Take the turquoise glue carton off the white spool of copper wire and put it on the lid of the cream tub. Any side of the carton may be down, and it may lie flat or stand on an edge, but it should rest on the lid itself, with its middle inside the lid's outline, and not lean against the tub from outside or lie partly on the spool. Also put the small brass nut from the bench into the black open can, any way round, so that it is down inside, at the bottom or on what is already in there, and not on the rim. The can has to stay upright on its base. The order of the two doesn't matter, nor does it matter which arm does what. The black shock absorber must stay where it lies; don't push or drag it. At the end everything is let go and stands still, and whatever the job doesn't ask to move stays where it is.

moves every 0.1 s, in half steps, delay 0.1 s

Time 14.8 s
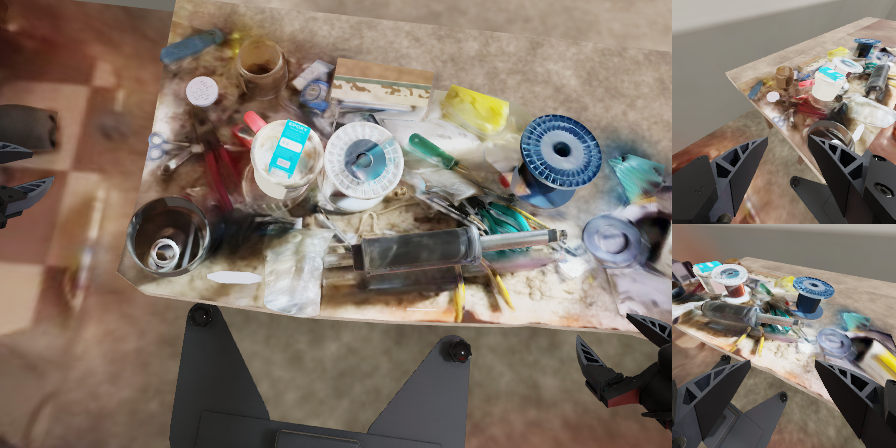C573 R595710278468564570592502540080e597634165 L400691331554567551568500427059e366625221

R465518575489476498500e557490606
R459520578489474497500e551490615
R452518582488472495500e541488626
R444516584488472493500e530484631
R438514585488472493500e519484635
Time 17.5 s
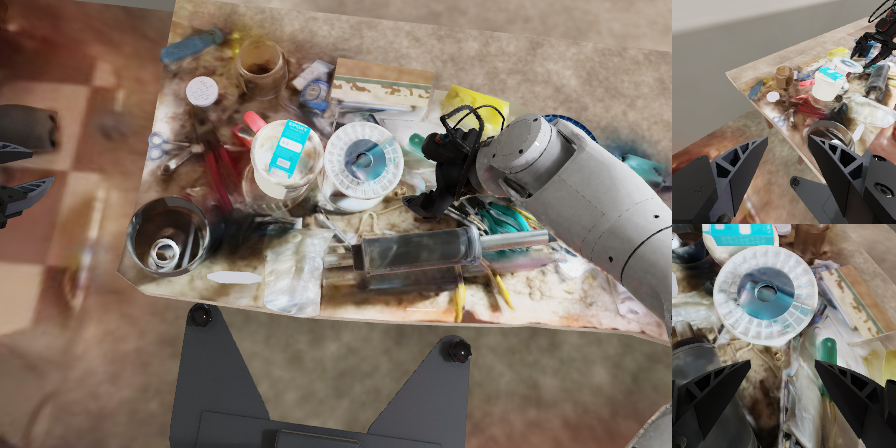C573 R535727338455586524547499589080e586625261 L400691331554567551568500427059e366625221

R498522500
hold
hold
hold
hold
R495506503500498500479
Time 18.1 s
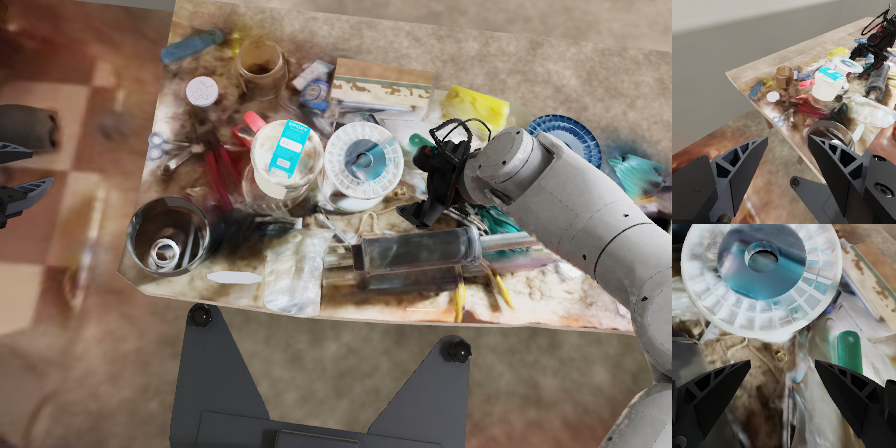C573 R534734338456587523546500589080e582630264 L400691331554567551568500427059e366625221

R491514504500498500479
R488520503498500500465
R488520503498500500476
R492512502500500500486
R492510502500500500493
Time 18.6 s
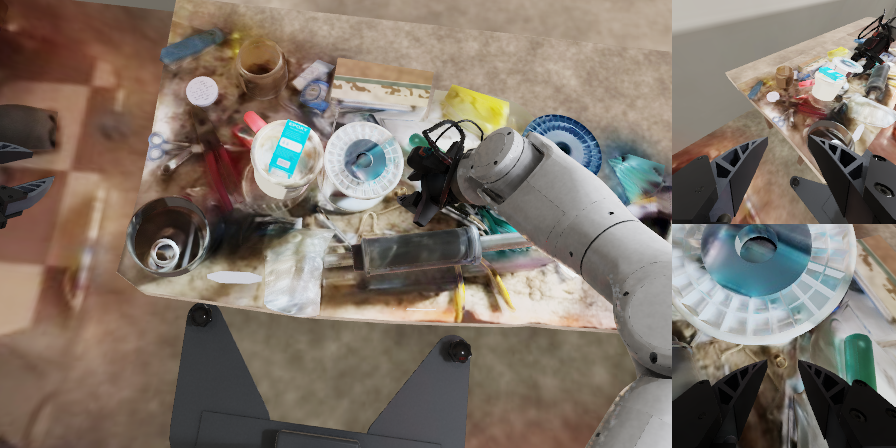C573 R532737339456587523546500589038e580632266 L400691331554567551568500427059e366625221

R492512502500500500495
R490512502
R493512504
R493510504
R494510501
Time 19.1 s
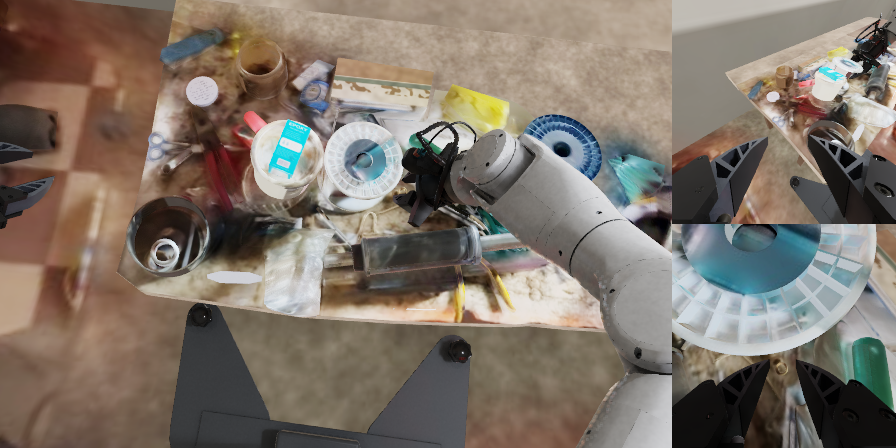C573 R531740340456587523546500589033e578634267 L400691331554567551568500427059e366625221

R494508501
R496506501500500502467
R498502500500500502467
R500500500500500500480
R500500500500500500487
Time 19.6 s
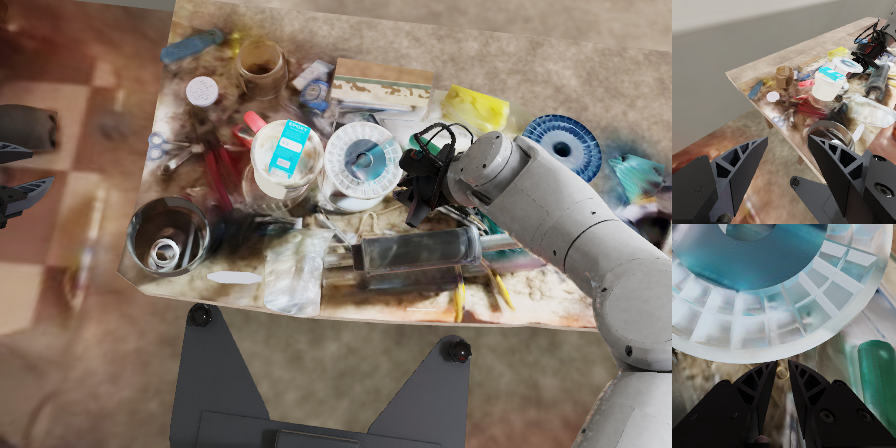C573 R530742340455586523546500589014e577636267 L400691331554567551568500427059e366625221

R500500500498500500487
R500500500498500500487
R501492498
R503482495
R506476499
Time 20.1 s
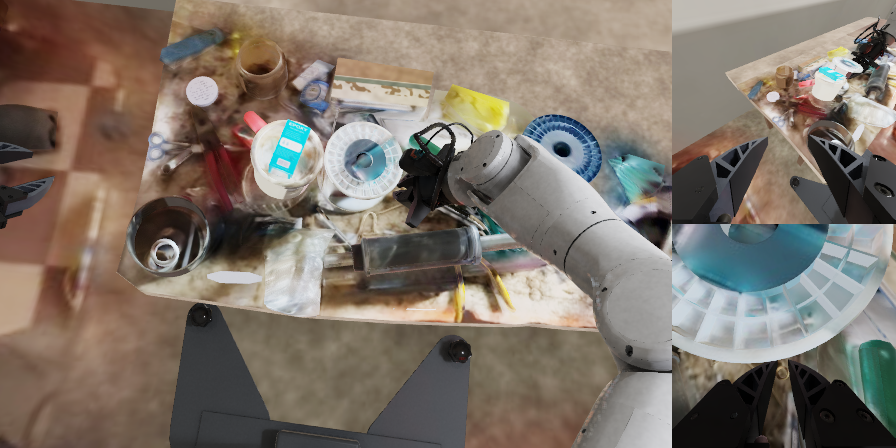C573 R530741340455587522546501589014e577635267 L400691331554567551568500427059e366625221

R508476498
R506486499
R504496499
hold
hold
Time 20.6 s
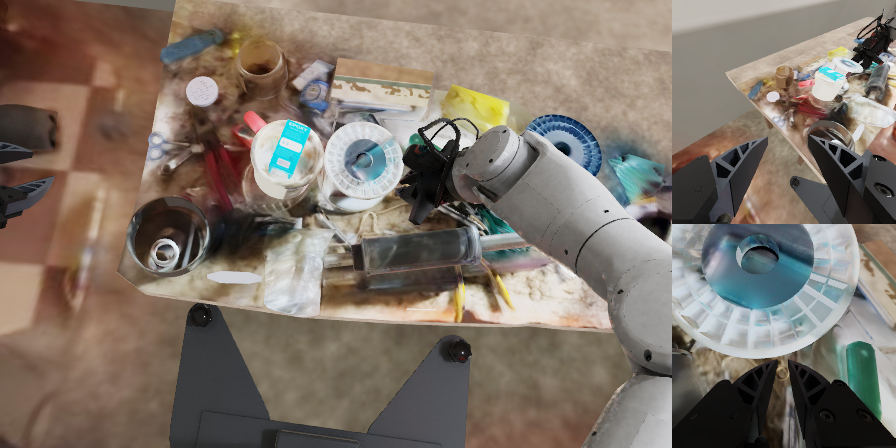C573 R531737340455586523546500589014e580632265 L400691331554567551568500427059e366625221

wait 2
R509484496e511490493
R522444490498502499490e534468477
R531394484e557448457
R531364482e568440440
R524368480505500503490e561448438
R513406485505498503490e540466455
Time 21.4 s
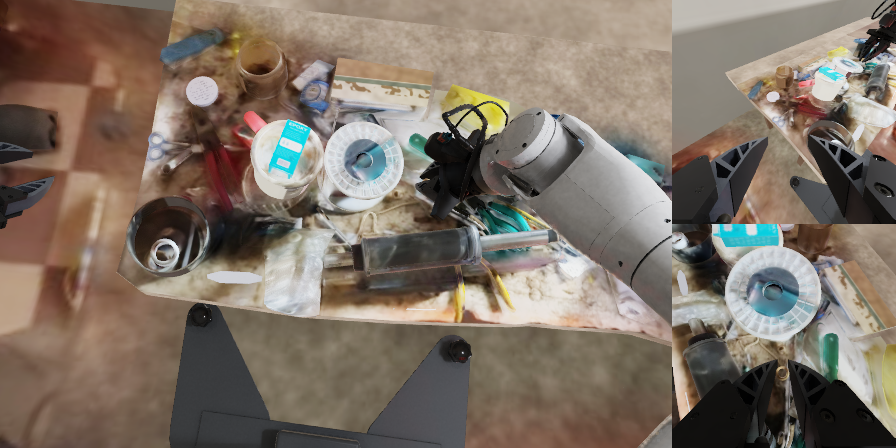C573 R538717335457587522547501589014e589624258 L400691331554567551568500427059e366625221

R502456491e518486479
R500490498
hold
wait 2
R491496504e499500502
R466494512503500503490e489496513
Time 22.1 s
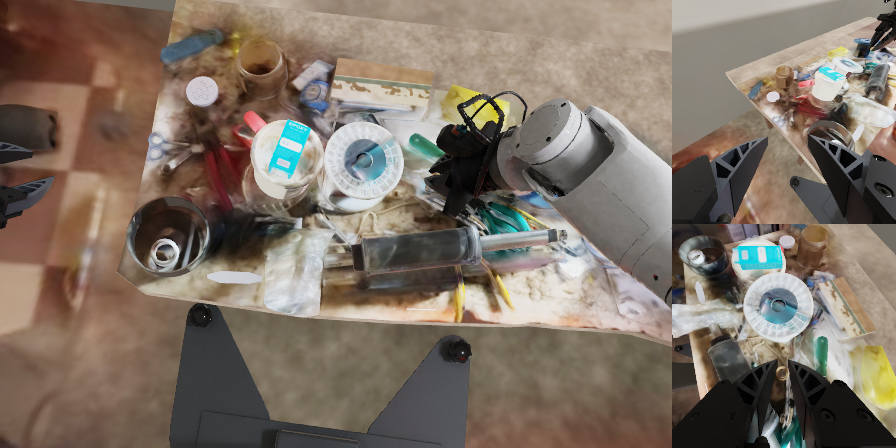C573 R538709334456587523546500589014e593620254 L400691331554567551568500427059e366625221

R431490523506500507490e474492527
R398486531506500509490e457490541
R370484534507500511490e441486552
R349482533507500511490e425484557
R335486524507502511490e413484558
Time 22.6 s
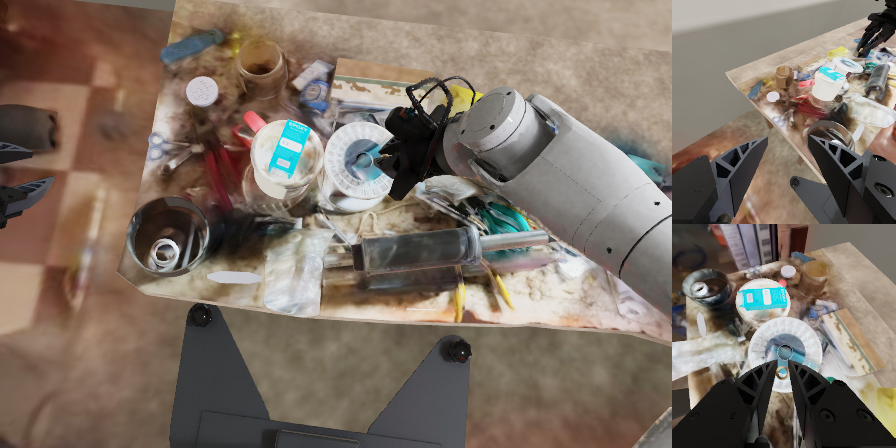C573 R516706341449582528548500588014e583618262 L400691331554567551568500427059e366625221

R322488515507504511490e400484555
R321496501502506508490e389486552
R324502487501508504490e381486544
R331510473500510502490e376488532
R344518458498510500490e378490522
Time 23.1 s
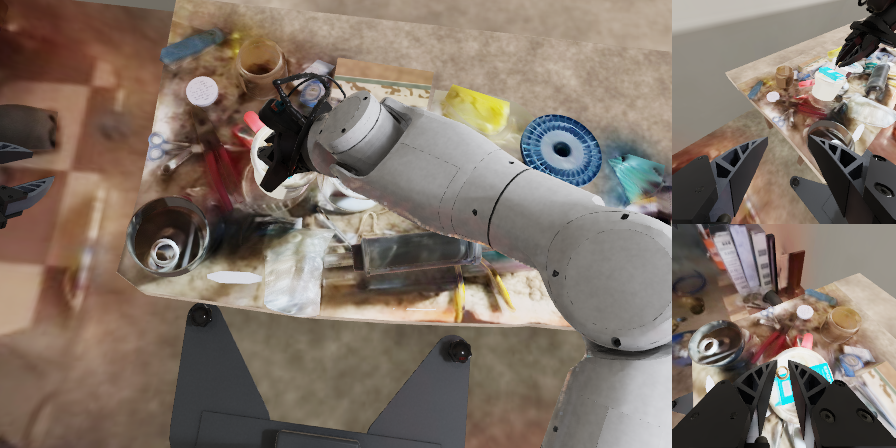C573 R472704343445576534555502584014e558615274 L400691331554567551568500427059e366625221

R362526449497512497490e379494511
R383530442496512493490e387496503
R400532438496510491490e398498494
R422530443498510490490e411500489
R443528450500508492490e429500487
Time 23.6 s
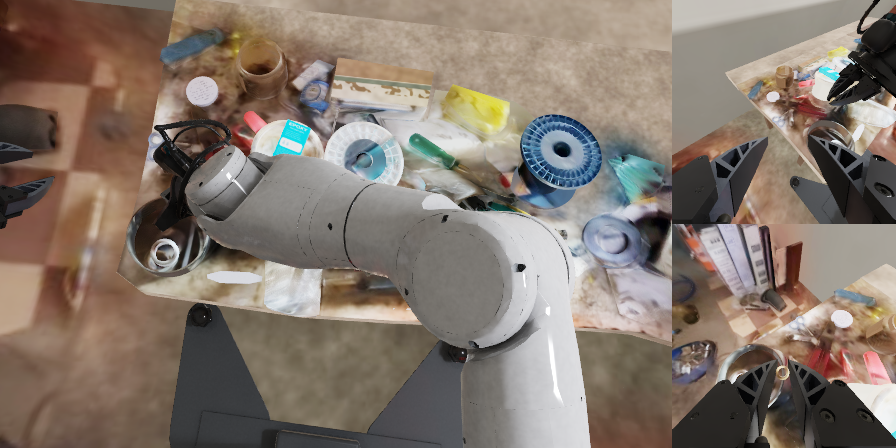C573 R442710329453580537565503576014e531613276 L400691331554567551568500427059e366625221

R461522460501506494490e448500488
R478514477499504494490e469500493
R492504492e487500497
hold
hold
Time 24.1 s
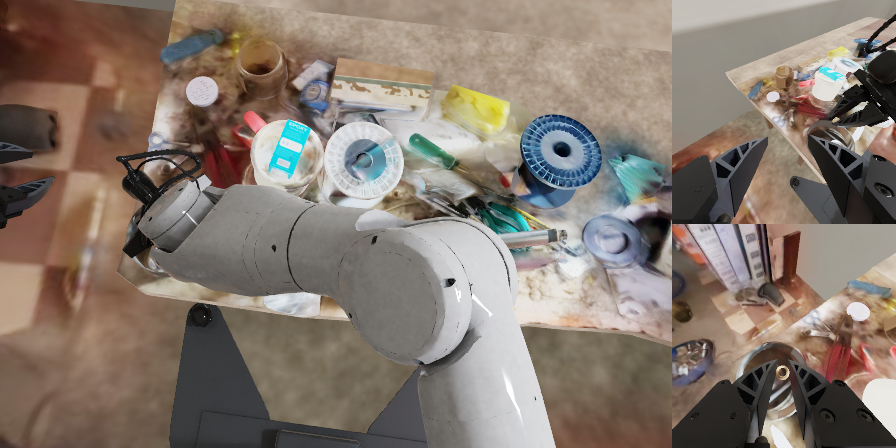C573 R435714323458582539568500574014e520615274 L400691331554567551568500427059e366625221

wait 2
R496524507e492520500
R490576517e471564501
R483618516e455596494
R483600508e460582489
R490546502e480540493
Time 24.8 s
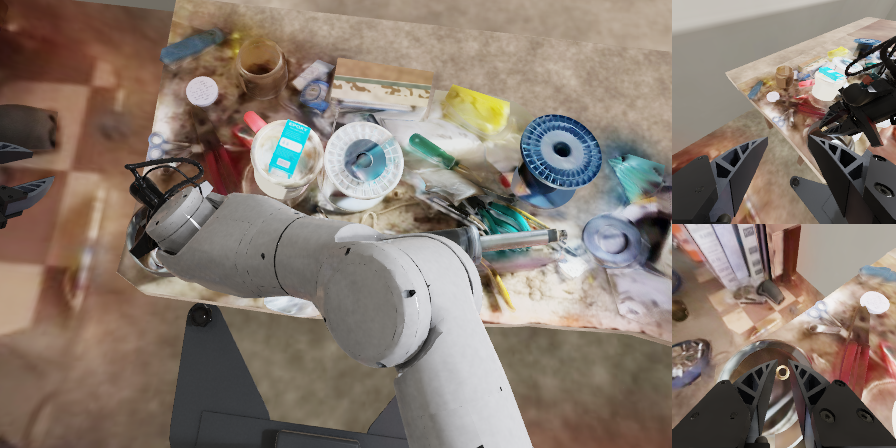C573 R432729325458582538568501574014e516625274 L400691331554567551568500427059e366625221

R499510504
hold
hold
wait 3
R500504500
R500508500
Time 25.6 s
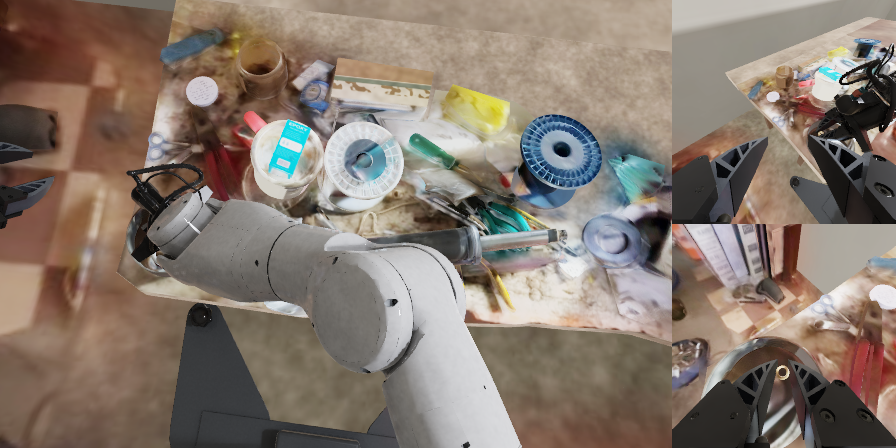C573 R432733325458582539568500574014e514630273 L400691331554567551568500427059e366625221

R500508500
R500506500e520526505
R498506500e524530506
R498506499
R498506500
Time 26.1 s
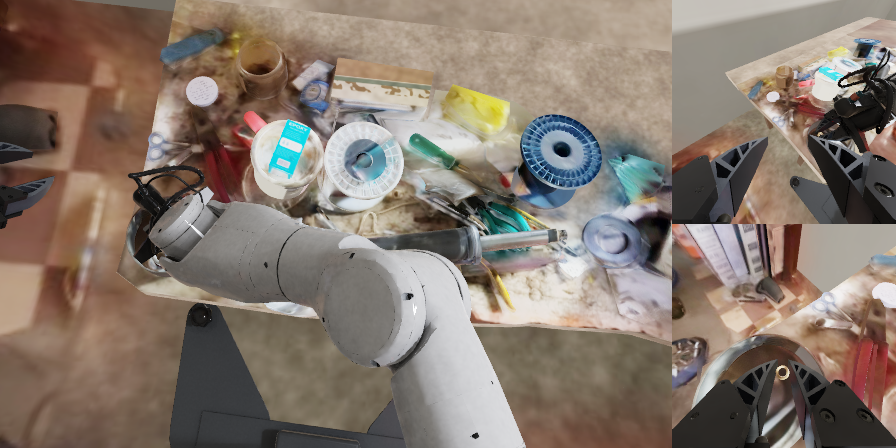C573 R432735325458582539567500574014e516634274 L400691331554567551568500427059e366625221

R500504500
R500502500500500500514e513514503
R500502498500498500514e513514503
R500500498499500502512
hold
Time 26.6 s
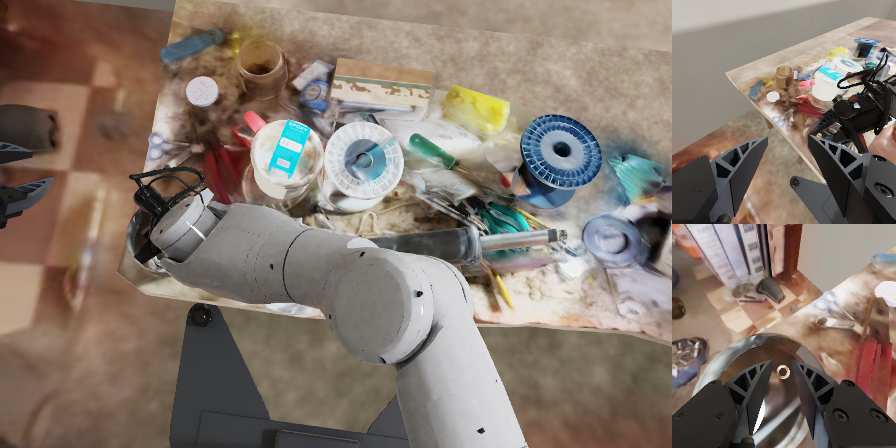C573 R432735326458582539567500574026e517636274 L400691331554567551568500427059e366625221

hold
hold
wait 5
R502484501e503486503
R505444503e512450507
R509400502e521410509
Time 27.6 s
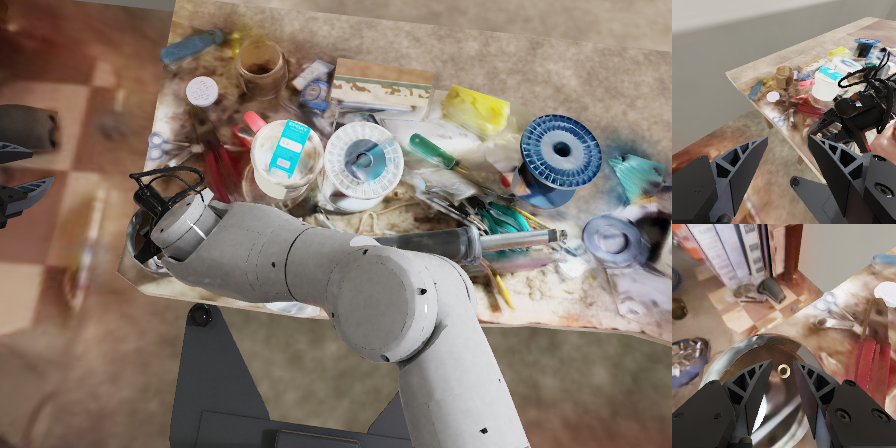C573 R432733325457582538567501574027e519633274 L400691331554567551568500427059e366625221

R513376493e528388504
R516386482e526392496
R514422482e517424494
R506468492e507468496
R502494500
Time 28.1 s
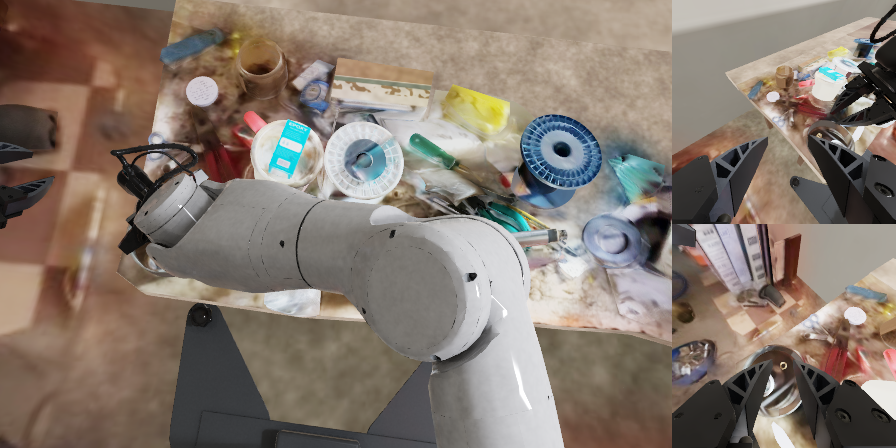C573 R435710323457582538567500574027e523613275 L400691331554567551568500427059e366625221

hold
hold
hold
hold
hold
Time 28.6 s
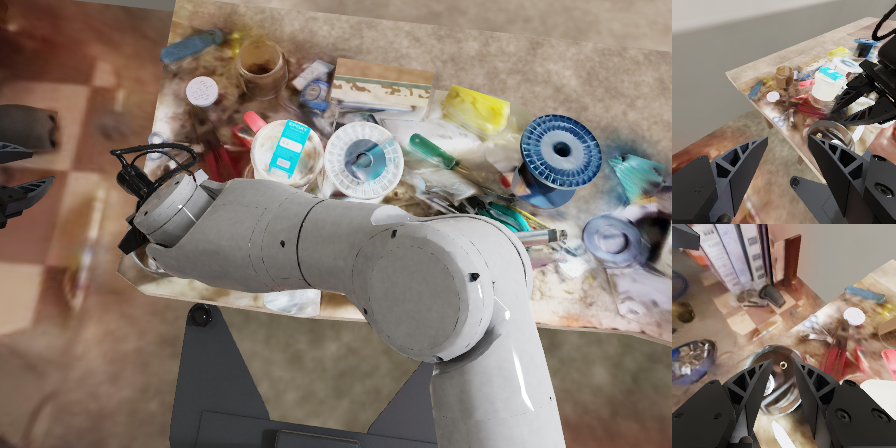C573 R435709323457582538567500574027e524612275 L400691331554567551568500427059e366625221

hold
hold
hold
hold
hold
